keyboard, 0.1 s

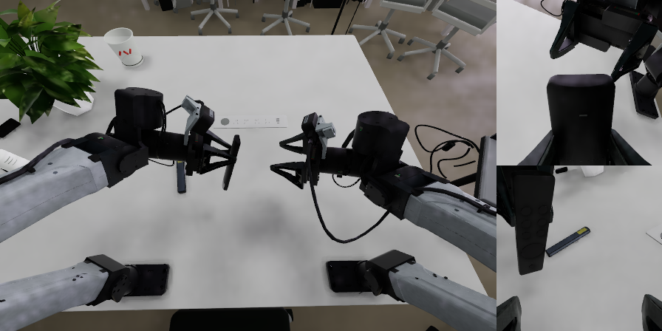R 77 377 208, -91 30 28, 35 22 91, 79. L -43 359 203, 95 32 3, 16 -37 -92, 34. Camera 567, 0 90 44, 100 0 0

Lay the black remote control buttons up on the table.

R> a11 f1 i2 q3 j2 x7 L> d2 r4 w1 i4 e1 l3 x34
